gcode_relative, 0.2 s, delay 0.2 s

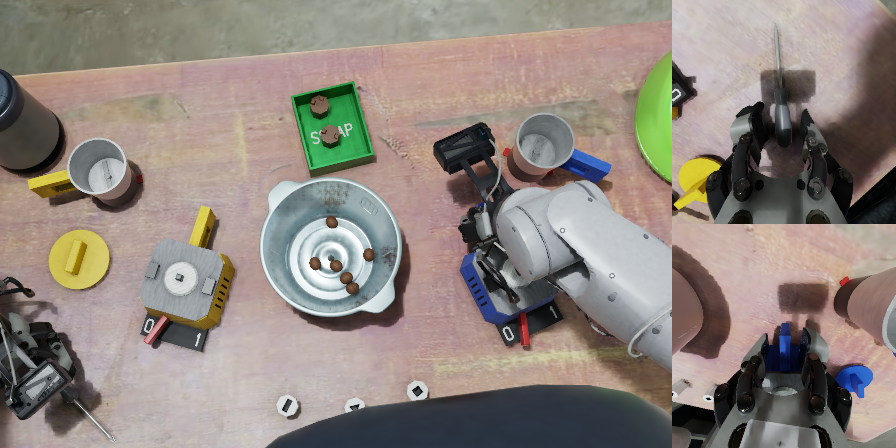R 416 -188 54, 30 11 -95, 34 -94 0, 42. L 259 395 16, -43 -34 -84, -61 79 -1, 45. Camera 194 27 1082, 22 -2 -98, -9 -100 0

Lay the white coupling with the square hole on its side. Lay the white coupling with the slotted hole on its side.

T1 G91 G1 X0.3 Y0.0 Z0.4 A0.0 B0.1 C0.1 S44.3
T2 G91 G1 X0.3 Y-0.3 Z-0.2 A0.0 B0.0 C0.0 S46.3
